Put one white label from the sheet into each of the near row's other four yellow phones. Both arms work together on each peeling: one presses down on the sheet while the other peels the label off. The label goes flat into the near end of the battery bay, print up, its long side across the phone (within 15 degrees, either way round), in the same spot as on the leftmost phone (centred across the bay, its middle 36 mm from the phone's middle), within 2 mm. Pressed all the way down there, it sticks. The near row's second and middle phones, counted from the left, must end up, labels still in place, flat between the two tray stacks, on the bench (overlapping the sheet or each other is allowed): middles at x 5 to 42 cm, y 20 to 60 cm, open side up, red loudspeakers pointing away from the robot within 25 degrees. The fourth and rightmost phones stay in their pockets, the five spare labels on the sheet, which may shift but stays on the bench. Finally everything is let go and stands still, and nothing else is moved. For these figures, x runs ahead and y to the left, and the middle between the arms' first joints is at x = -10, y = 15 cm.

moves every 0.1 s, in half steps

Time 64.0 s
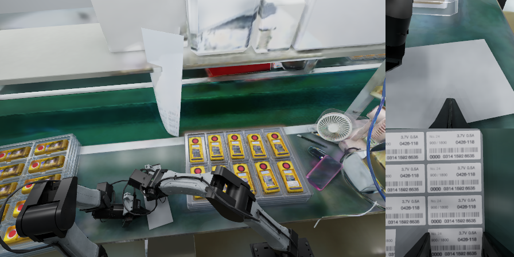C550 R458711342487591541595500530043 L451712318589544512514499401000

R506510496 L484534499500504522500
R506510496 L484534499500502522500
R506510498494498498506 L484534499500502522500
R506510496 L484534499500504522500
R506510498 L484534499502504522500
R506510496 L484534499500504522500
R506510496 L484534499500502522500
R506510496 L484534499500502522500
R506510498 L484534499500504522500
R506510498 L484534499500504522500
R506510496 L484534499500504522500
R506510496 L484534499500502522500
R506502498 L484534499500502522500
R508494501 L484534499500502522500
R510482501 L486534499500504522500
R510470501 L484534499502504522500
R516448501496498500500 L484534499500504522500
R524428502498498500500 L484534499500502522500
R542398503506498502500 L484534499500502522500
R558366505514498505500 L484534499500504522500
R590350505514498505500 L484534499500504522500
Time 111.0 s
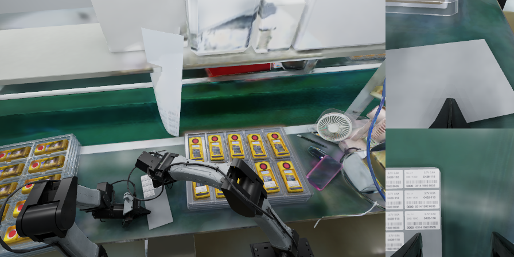C550 R465698351488590541595499530058 L451712318589544512514499401000

R456524502502500502500 L484534499502504522500
R462528499500498502500 L484534499500504522500
R466526495498498502500 L484534499500502522500
R472520494 L484534499500502522500
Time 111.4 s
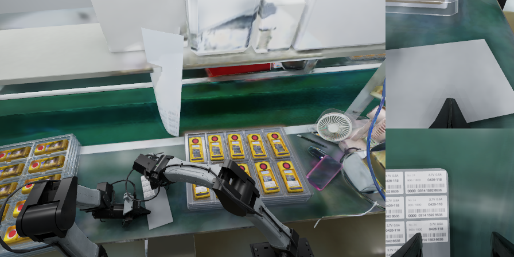C550 R463704351490591540596498529058 L451712318589544512514499401000

R472510494 L484534499500502522500
R473508492 L484534499502504522500
R471506492500498506500 L484534499502504522500
R469510491498496506500 L484534499500504522500
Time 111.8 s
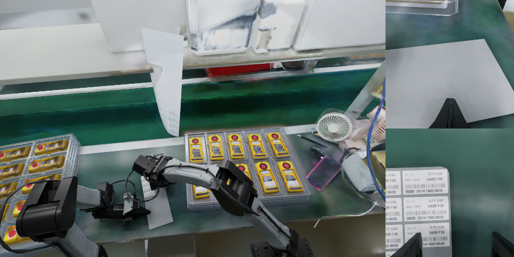C550 R462706351490591540596498528058 L451712318589544512514499401000

R469508491498496506500 L484534499500502522500
R471510490 L484534499500502522500
R471508490 L484534499500502522500
R471504492 L484534499502504522500
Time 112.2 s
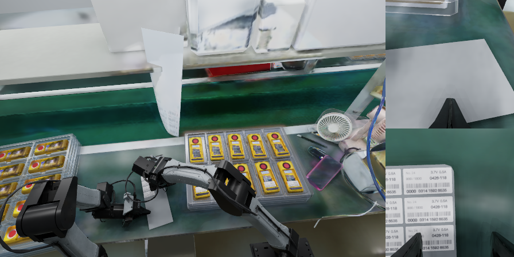C550 R461708351490592538596498529058 L451712318589544512514499401000

R473502492 L484534499502504522500
R475498492 L484534499500504522500
R475496492 L484534499500502522500
R475496492 L484534499500502522500
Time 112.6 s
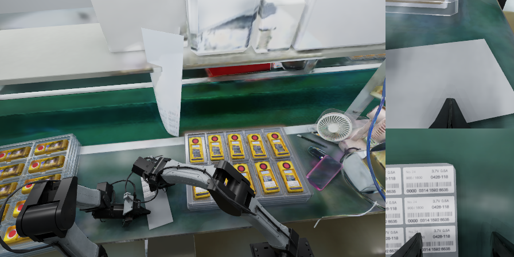C550 R461709351490592538596498529058 L451712318589544512514499401000

R475496492 L486534499500504522500
R478496494 L484534499502504522500
R486498497 L484534499502504522500
R496500500 L484534499500502522500
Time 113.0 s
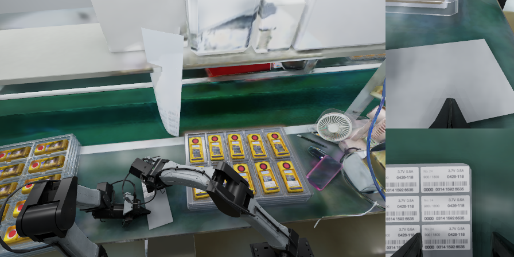C550 R458708350487591539595501530058 L451712318589544512514499401000

L484534499500502522500
L484534499500502522500
L484534499500504522500
R494506496 L484534499502504522500
R489508491 L484534499500504522500
R487508489 L484534499500502522500
R493508489 L484534499500502522500
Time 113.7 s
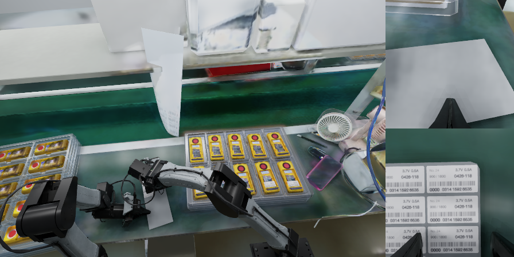C550 R456710349487591538595501530058 L451712318589544512514499401000

R498508494 L484534499500502522500
R502508498 L484534499502504522500
R504512500 L484534499502504522500
R504518500 L484534499500502522500
